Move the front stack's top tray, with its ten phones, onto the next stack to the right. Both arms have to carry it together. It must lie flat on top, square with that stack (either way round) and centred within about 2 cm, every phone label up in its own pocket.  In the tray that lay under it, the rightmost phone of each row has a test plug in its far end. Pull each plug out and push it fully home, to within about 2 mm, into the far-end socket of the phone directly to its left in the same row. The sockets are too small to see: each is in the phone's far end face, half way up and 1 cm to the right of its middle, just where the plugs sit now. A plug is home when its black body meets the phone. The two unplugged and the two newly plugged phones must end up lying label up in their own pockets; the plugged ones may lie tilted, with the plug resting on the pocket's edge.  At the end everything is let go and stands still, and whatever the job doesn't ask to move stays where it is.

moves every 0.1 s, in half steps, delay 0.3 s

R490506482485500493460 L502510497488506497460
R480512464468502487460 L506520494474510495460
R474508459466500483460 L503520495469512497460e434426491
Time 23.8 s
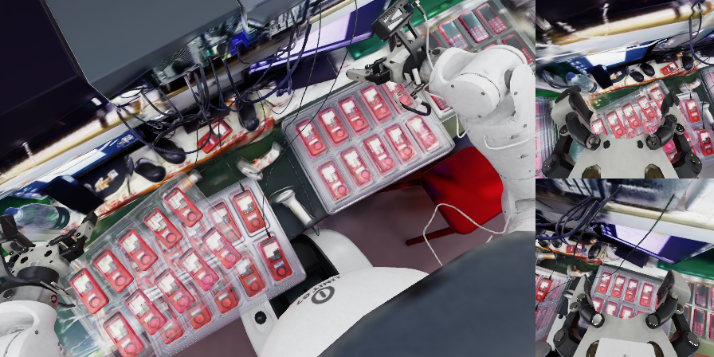C579 R553650349442558557570500571121e639650266 L405646257478558578596498528121e442654149

R473506461468500484460e507414566 L505520496468512494460e432414487
R473506461468500484465e499418564 L497524491467512496468
R480510464467502481479 L501524491468512494483
R473508461466502483493 L501522491470512495500e457432515
R465506458466500486500e469434556 L503522492470512495500e457426515
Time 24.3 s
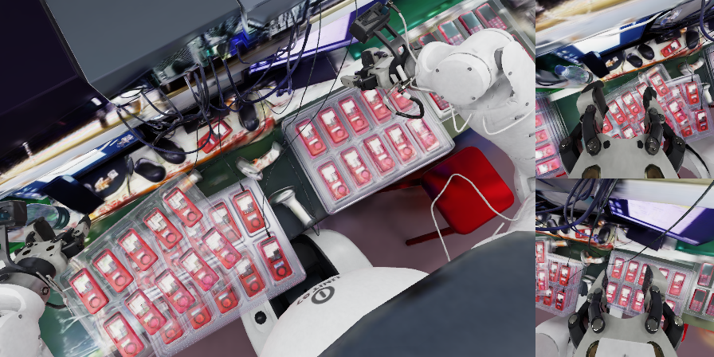C579 R547654338450578538572512569057e639639278 L407651255489576564598498519056e431642149

R466506457468500484500 L496526483467510496500
R473508461467502481500 L499528483467510493500
R461512456466500483500 L497528479468508491500e470418517
R460514455469500482500 L494528472469506492500
R473508471483500489500 L490516482482502498500
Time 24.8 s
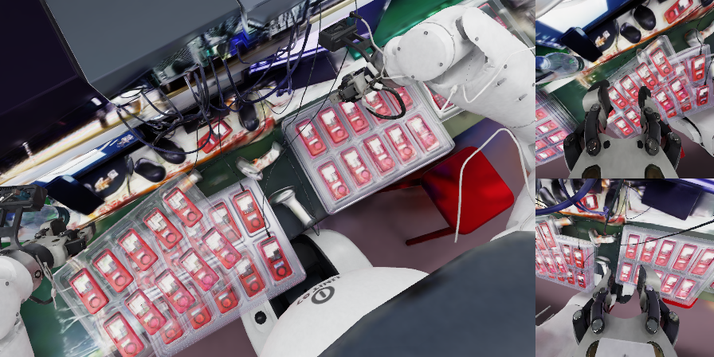C579 R540659326464593509575523562044e631625291 L409658252501591541600495508046e422627153

R473508476487500491500 L493516481484500495500
R461516461478502490500 L498524473479502491500
R458520454476500489500 L493526470478500493500
R458522459482498491500 L492524469483498494500
R453524458484498492500 L492528461484496492500
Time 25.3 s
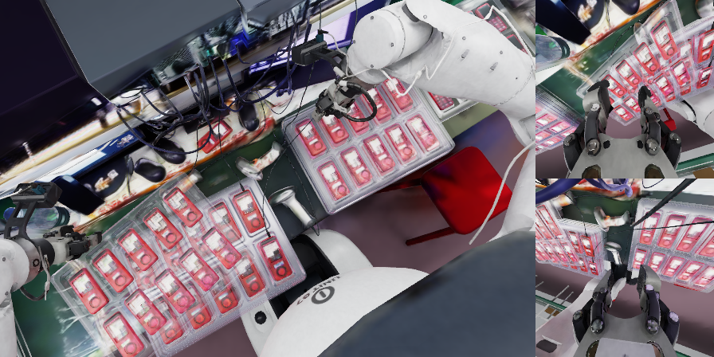C579 R531662316474596487578528556044e621614299 L409664247510597521599489506046e417613157

R449526453484498492500e442492517 L492532457483494489500
R465520466488500492500e459484512 L494522468488496492500
R466518471494500494500 L490522463490492494500
R455522466495500497500 L491528454491490492500
R448530455492496497500 L491536444490488489500
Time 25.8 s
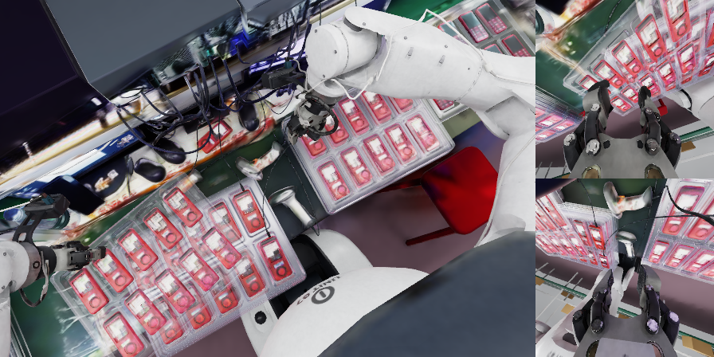C579 R520668304482594471580531552044e607613304 L408672238517598506598482510046e416607158

R464522467492498497500e461492506 L494526461494490491500
R463522469e462486504 L491526459495488492500
R453524473503498499500 L492528452498484492500e508486469
R447528461 L488534440495482492500e510486462
R463522469 L492520457496488495500
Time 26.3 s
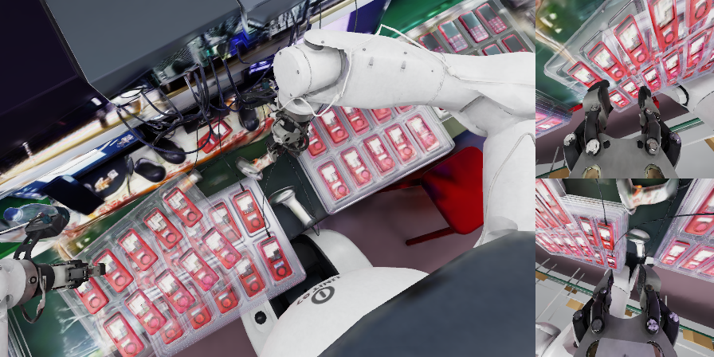C579 R509674296484593466580532550044e596613306 L407678228524597502595476519046e417606154

R462522471502496501500e461496498 L493520462500486496500
R450526470505496503500e452496498 L491524454504482493500
R446530465508496503500 L490528441503480492500
R461522475 L494520458500486496500
R462524471503496502500 L494520461500486496500
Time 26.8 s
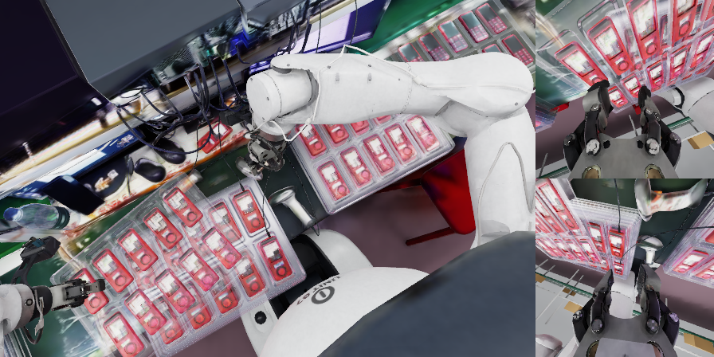C579 R497680288484593468579532553044e586614305 L405684218530595505590470531046e419604146

R449526472509498504500 L494522458503484495500
R443532463511496505500 L490526446503480495500
R461522472507496504500 L492518461502484497500
R462524473505498503500e460500489 L493516460502486497500
R450528475509498504500e451500483 L493518460505482496500
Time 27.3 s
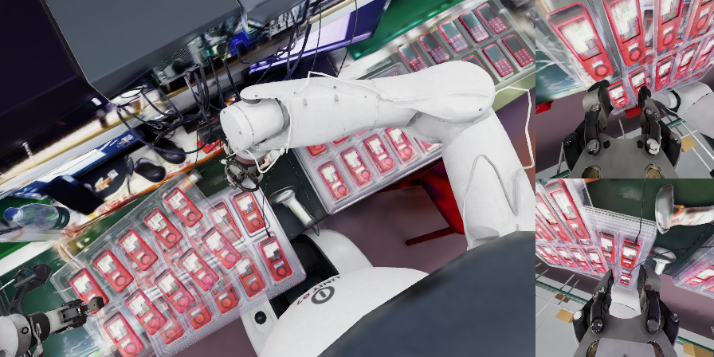C579 R485686281481595475576530557044e574617303 L403689207533594513583465543046e423602138

R446530470512494503500 L490522449503480495500
R460522477509496504500 L494518461502486497500
R469522478506498502500 L493516467502488497500
R470520481506500502500 L494512472504488498500
R471518482505498503500 L492512471501488498500
